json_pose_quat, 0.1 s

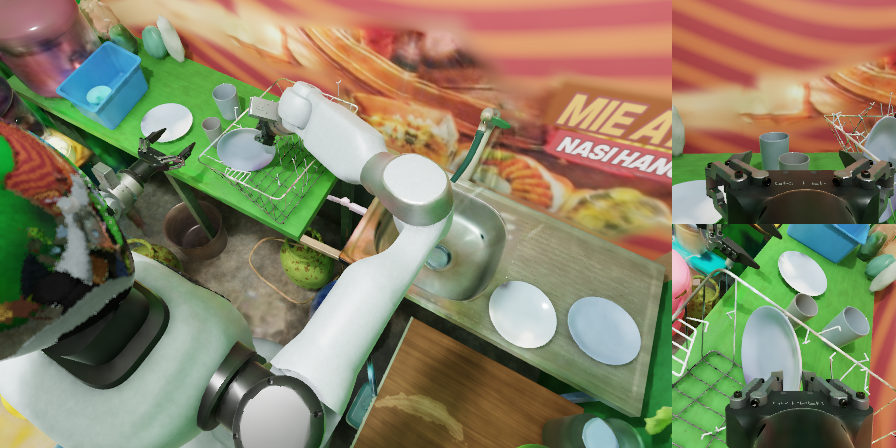R 533 263 435, 14 66 -74, 84 32 44, 21. L 429 444 433, 100 0 -5, 0 -100 0, 102. Camera 28 -276 1224, 41 24 -88, 49 -87 0
{"right": {"position": [0.533, 0.263, 0.435], "rotation": [0.117, -0.472, -0.804, -0.342], "gripper": 0.021}, "left": {"position": [0.429, 0.444, 0.433], "rotation": [0.001, -0.726, 0.000, -0.688], "gripper": 0.102}}

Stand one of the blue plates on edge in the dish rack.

{"right": {"position": [0.529, 0.250, 0.449], "rotation": [0.119, -0.472, -0.805, -0.339], "gripper": 0.022}, "left": {"position": [0.428, 0.444, 0.433], "rotation": [0.000, -0.726, 0.000, -0.688]}}
